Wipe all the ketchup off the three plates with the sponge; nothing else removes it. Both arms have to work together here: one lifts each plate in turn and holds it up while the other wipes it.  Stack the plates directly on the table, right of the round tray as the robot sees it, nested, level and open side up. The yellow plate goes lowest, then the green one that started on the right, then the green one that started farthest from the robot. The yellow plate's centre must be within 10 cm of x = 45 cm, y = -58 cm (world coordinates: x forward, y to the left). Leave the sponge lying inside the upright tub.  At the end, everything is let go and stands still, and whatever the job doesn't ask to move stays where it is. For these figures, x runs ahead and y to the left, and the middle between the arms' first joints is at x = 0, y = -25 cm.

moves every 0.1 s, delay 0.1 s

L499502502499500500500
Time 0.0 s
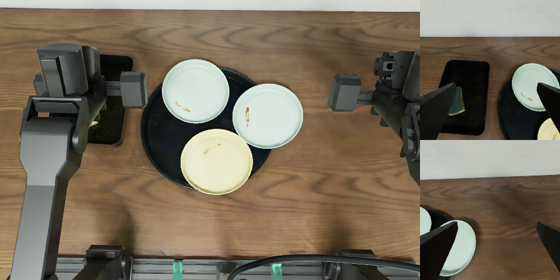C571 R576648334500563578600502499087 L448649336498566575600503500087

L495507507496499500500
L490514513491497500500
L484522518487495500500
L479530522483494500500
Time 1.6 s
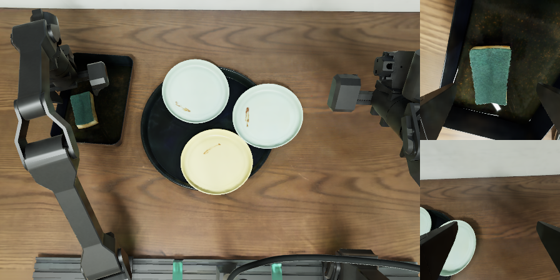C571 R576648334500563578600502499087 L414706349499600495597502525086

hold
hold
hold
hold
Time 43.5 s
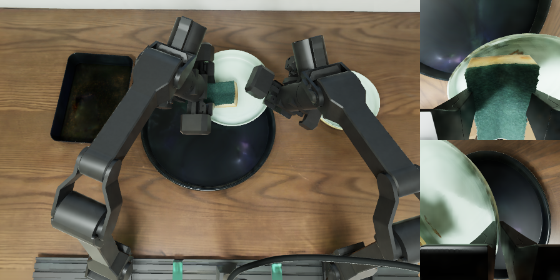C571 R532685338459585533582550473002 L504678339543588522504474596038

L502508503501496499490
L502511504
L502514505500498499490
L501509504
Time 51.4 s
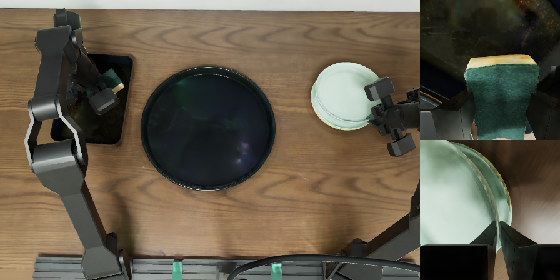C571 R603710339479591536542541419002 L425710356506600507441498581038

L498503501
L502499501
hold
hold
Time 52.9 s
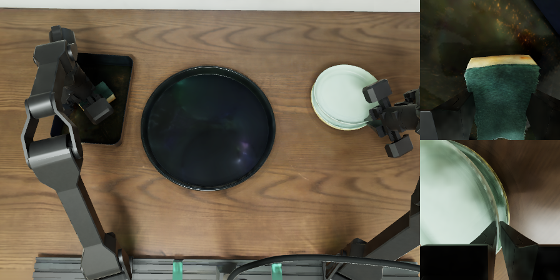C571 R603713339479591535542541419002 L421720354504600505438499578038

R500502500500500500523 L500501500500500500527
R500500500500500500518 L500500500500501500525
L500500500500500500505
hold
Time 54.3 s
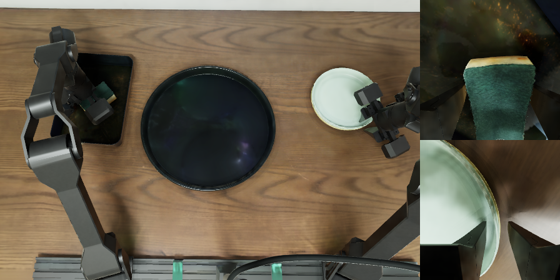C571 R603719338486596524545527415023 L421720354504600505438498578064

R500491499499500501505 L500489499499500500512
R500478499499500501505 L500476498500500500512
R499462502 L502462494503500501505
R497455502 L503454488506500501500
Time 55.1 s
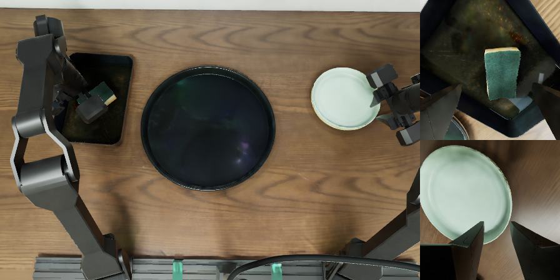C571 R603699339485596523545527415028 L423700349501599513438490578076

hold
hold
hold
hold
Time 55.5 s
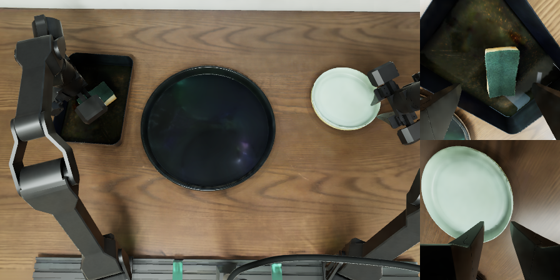C571 R603698339485596523545527415028 L423699349501599514438490578076

hold
hold
hold
hold
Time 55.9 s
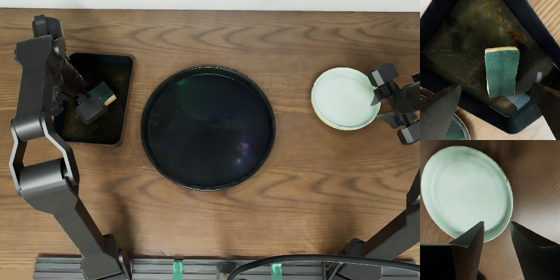C571 R603698339485596523545527415028 L423699349501599514438490578076

hold
hold
hold
hold
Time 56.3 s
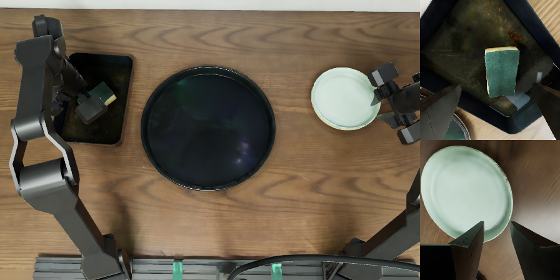C571 R603698339485596523545527415028 L423699349501599514438490578076

done
